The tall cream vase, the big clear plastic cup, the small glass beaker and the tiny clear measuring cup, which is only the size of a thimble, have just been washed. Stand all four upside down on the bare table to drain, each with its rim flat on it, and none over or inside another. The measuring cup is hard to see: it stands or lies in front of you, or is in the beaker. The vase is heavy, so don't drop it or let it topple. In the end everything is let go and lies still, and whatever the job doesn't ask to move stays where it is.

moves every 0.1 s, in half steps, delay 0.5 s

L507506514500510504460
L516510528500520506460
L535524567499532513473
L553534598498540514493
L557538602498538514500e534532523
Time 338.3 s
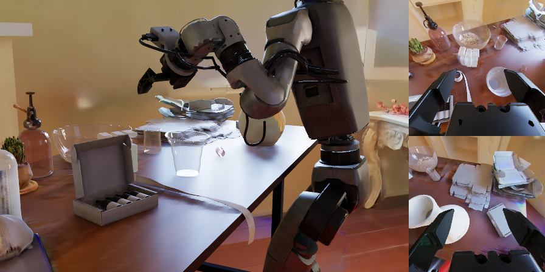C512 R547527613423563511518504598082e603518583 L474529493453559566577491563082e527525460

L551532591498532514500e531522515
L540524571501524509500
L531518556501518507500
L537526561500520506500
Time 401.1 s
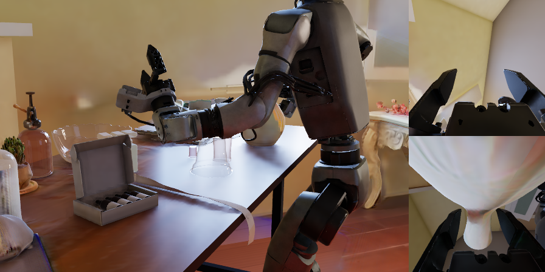C512 R539533584408500461539497408058e606504588 L468510510466425557524435428081e521535477

R493464506463506495490
R496470505460506492490
R497478503456506490490
R495480502456508490490
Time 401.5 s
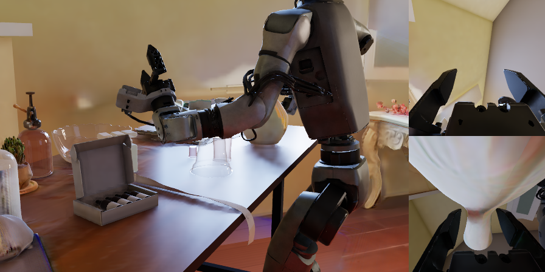C512 R540531584408503460539487409058e606500590 L468510510466425557524435428081e521535477

R494484500454508490490
R494486498454508490490
R494490498454508490490
R493490495454508492490
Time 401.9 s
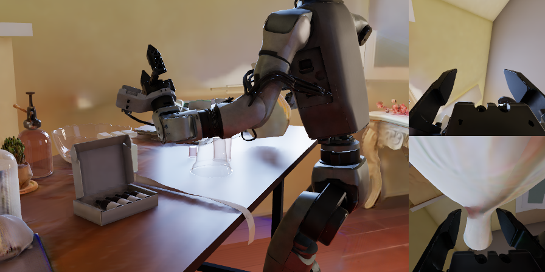C512 R540527585407502463535468412058e605495591 L468510510466425557524435428081e521535477

R494492493454508492490
R492494492454508492490
R493496491453508493490
R491496490453508493490
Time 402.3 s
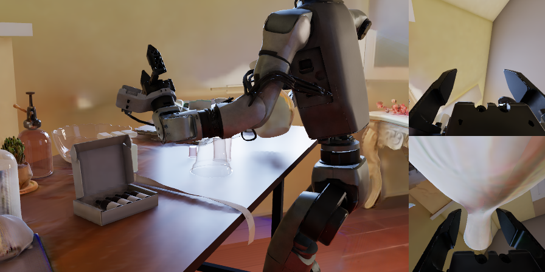C512 R539527586405502468525444421058e605491591 L468510510466425557524435428081e521535477

R489496489452508495490
R490496487451508497490
R489498489450510496490
R488498486450510496490
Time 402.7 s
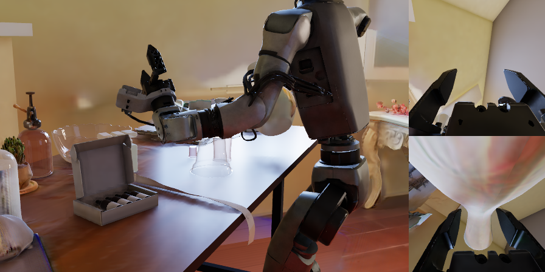C512 R538528587403503475514422439058e604489591 L468510510466425557524435428081e521535477

R486498486450510496490
R487498484449510498490
R487498484450510501490
R487498484450510501490
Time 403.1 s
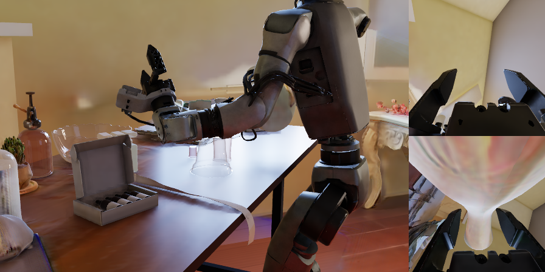C512 R537530587402503480506410457058e604490591 L468510510466425557524435428081e521535477

R485500483449510503490
R485500483447510502490
R486500481446510504490
R487500484448510504490
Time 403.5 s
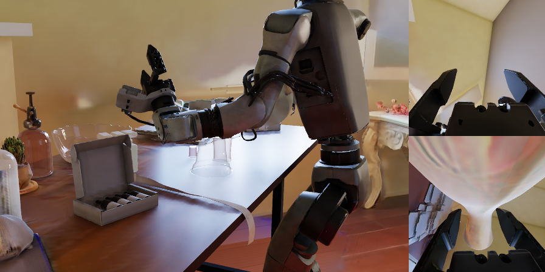C512 R535532587401504487498402481058e605491591 L468510510466425557524435428081e521535477

R485500483448510504490
R483500484448510506490
R484500482448510506490
R484500482447510508490
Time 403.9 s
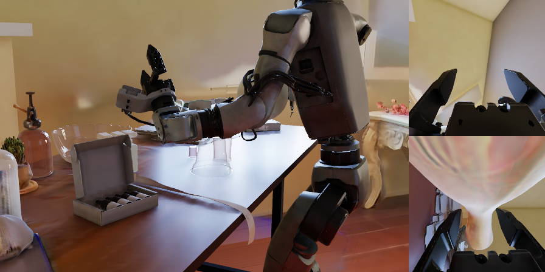C512 R533536585400505494494401511058e605496591 L468510510466425557524435428081e521535477

R484500482447508508490
R484500482446508510490
R484500480446508510490e502538484
R484500480446508510490e503538482
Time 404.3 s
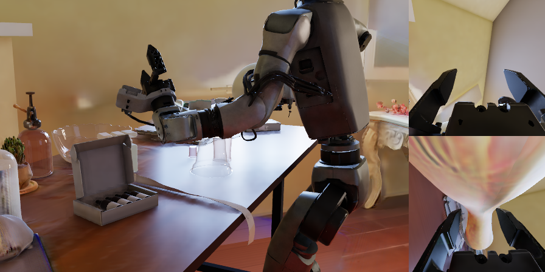C512 R532540584400506500495407537058e605501590 L468510510466425557524435428081e521535477

R481498483445508512490
R480496485447508513490
R481498483445506512490
R482500482445506512490
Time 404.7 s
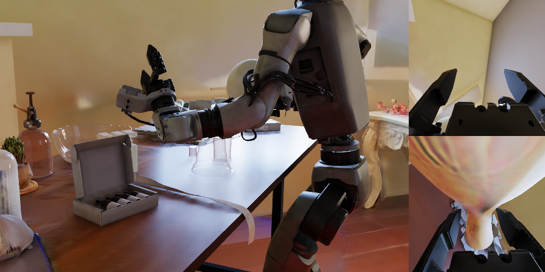C512 R530545582400507504497419558058e605506588 L468510510466425557524435428081e521535477

R482500482444506514490
R480500481446506516490
R482500482446504516490
R481500483446504514490
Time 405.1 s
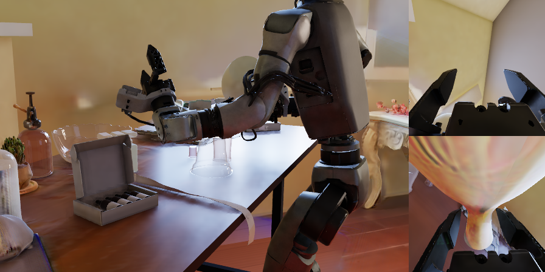C512 R528550579401508508502440580058e605513585 L468510510466425557524435428081e521535477

R485498485448502515490
R484496487453502515490
R489488491468502515490
R490486494472502514490
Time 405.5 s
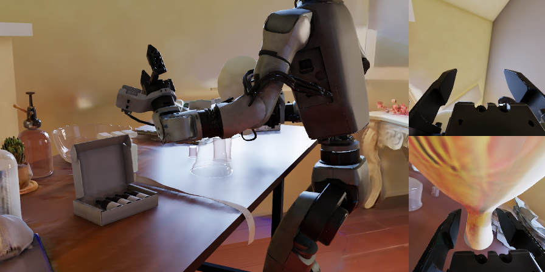C512 R525556576401509510507465593058e602519582 L468510510466425557524435428081e521535477

R489484491472500514490
R489482491474500515490
R490484494483500515490e497512486
R490484492490500513490
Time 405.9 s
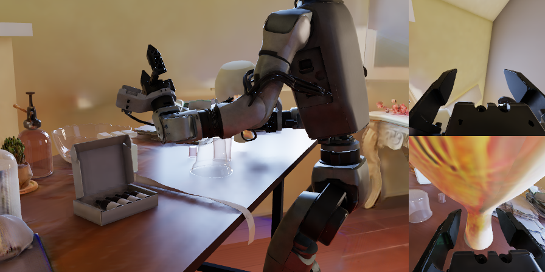C512 R524560574401510511509485598058e600523579 L468510510466425557524435428081e521535477

R489486495493500512490
R493480497495500513490
R491476496493500512490
R491470496494500515490
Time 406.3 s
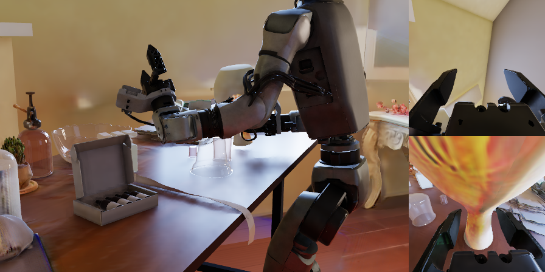C512 R524563573401510511510497599058e599526578 L468510510466425557524435428081e521535477

R491470496494500515490
R491470496494500515490
R491470496495500513490
R493474497495500511490
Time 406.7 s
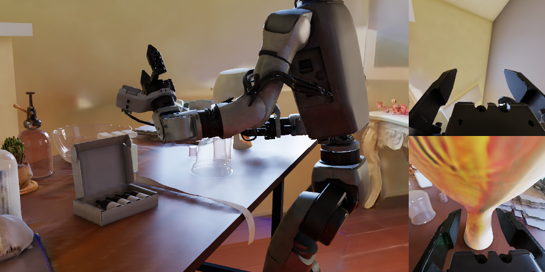C512 R523565573401511511511498599058e599527576 L468510510466425557524435428081e521535477

R494482498495500507490
R497492501
hold
hold
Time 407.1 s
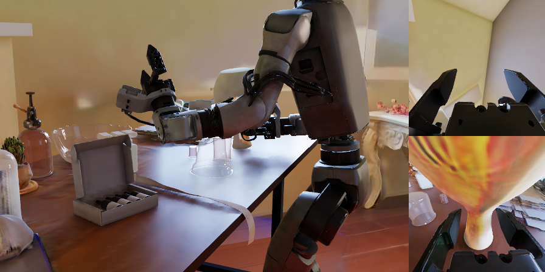C512 R523564573401509511511499599058e598527576 L468510510466425557524435428081e521535477

hold
hold
R501506498
R501510498
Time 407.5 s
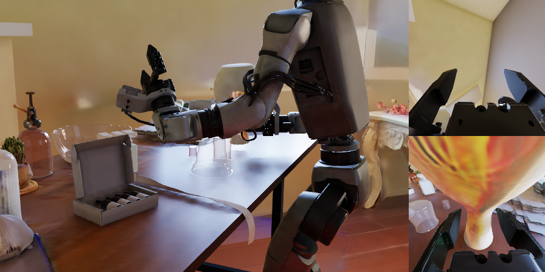C512 R522561572401505510510501599058e598527576 L468510510466425557524435428081e521535477

R500514500
R502516501
R502514501
R503512499
R501510498
R501510498
R501512498
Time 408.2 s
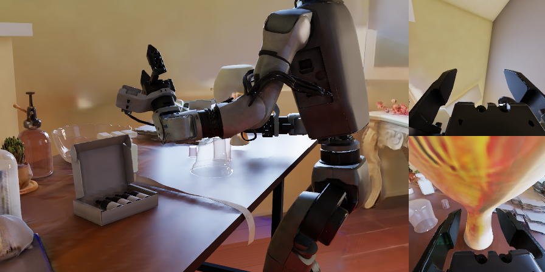C512 R522562572401505511511501599058e598528575 L468510510466425557524435428081e521535477

R503512499
R503512499
R502512501
R500512500
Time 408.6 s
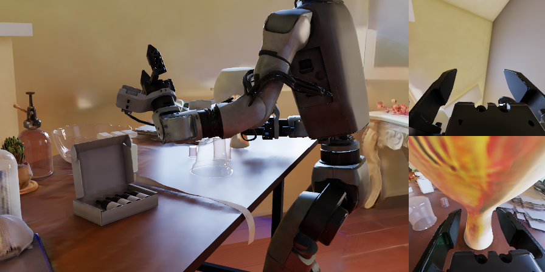C512 R522564572401505511511501599058e597529574 L468510510466425557524435428081e521535477

R503514499
R503516499
R503520499
R503522499
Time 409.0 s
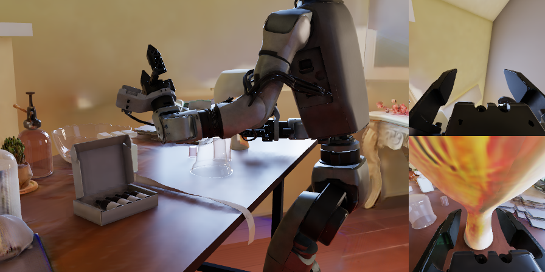C512 R522565572401505511511501599058e596530573 L468510510466425557524435428081e521535477

R500500500500500500490
R500500500
hold
hold
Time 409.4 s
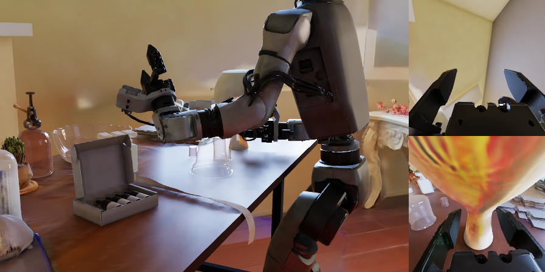C512 R521565572401502511511502599058e595531572 L468510510466425557524435428081e521535477

R502504501
R502504501
R502506501
R502508501
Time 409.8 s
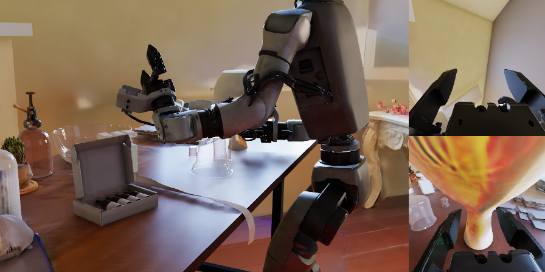C512 R521565572400502510510502599058e594531572 L468510510466425557524435428081e521535477

R502506501500500500525
R503506499500500500525
R502508501501500498521
R505524498502498490500
R504522500502498490500
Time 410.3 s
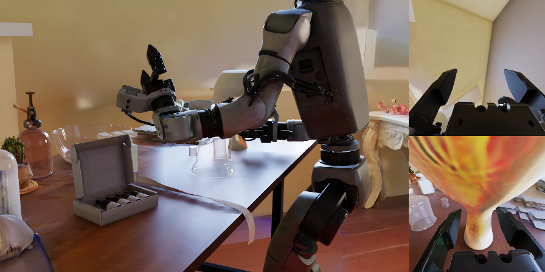C512 R521565572401502510510502599058e594531572 L468510510466425557524435428081e521535477

R503518499502500490500
R503514499502500494500
R512504496
R523498497
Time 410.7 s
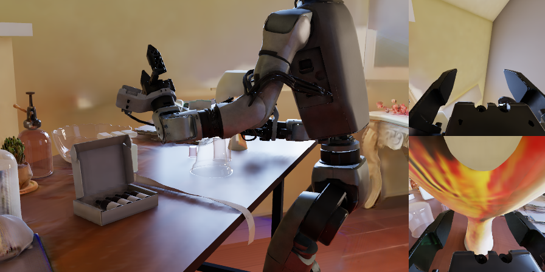C512 R521563572401497511511504599081e594532572 L468510510466425557524435428081e521535477

R544492494
R552488489
R538488492
R533488494
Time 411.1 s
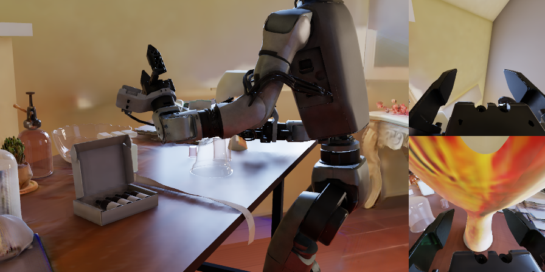C512 R521565572401501511511503599081e594531572 L468510510466425557524435428081e521535477

R533488494
R537490494
R531490493
R524492495
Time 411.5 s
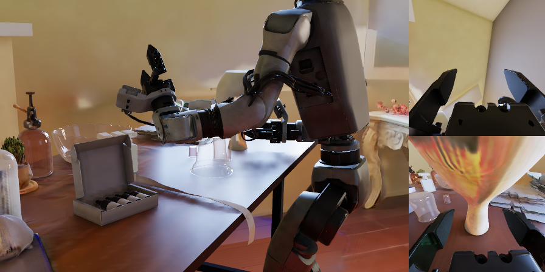C512 R529565572401502511511503599081e599530571 L468510510466425557524435428081e521535477

R521494496
R519494497
R519496497
R519496497
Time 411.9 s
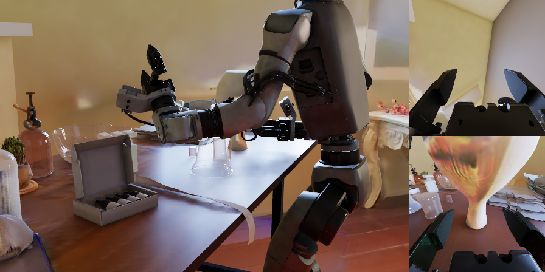C512 R534564571401500511511503599081e602528571 L468510510466425557524435428081e521535477

R519498495
R514498497
R510500498
R505500498
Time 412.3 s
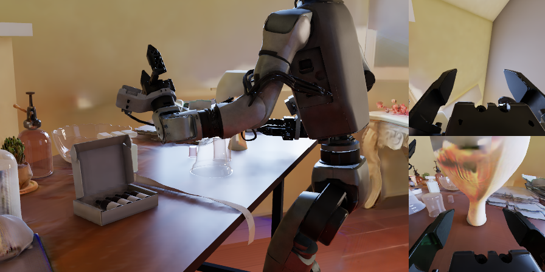C512 R537563571401500511511503599081e604527571 L468510510466425557524435428081e521535477

R505502498
R505502498
R505502498
R503500497
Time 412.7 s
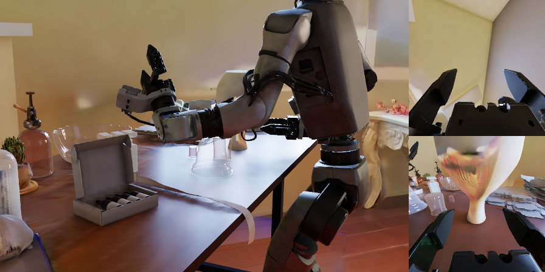C512 R538562571401499511511503599081e605527570 L468510510466425557524435428081e521535477

hold
hold
hold
hold
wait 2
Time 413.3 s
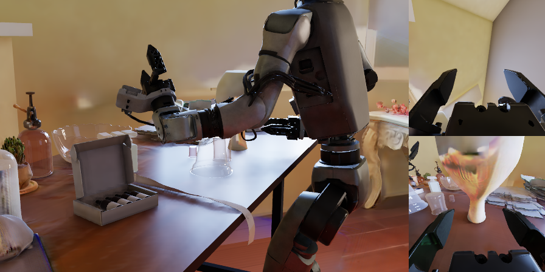C512 R539562571401500510510503599081e605527570 L468510510466425557524435428081e521535477

hold
hold
hold
hold
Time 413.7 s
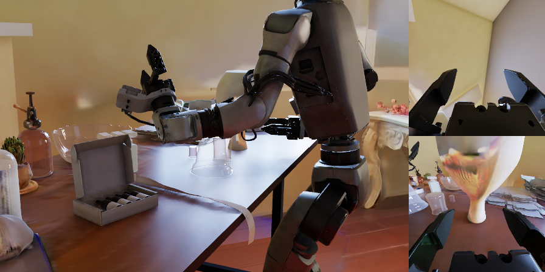C512 R539562570401500510510503599081e605527570 L468510510466425557524435428081e521535477

hold
hold
hold
hold
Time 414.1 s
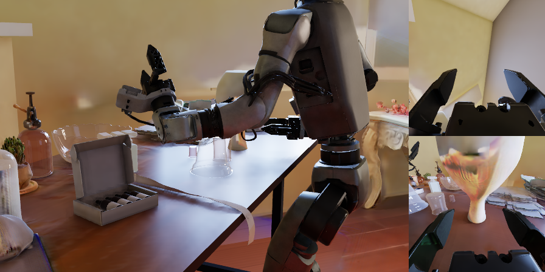C512 R539562570401500510510503599081e605527570 L468510510466425557524435428081e521535477

done
